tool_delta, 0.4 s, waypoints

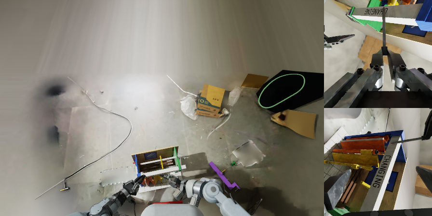R -8 1294 278, -79 52 33, -45 -85 26, 101. L -120 1243 285, 64 32 70, -75 43 49, 9. Camera 1564, -1 87 50, 100 2 0

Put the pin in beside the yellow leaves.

R500500500500500500501 L511488518500513532491
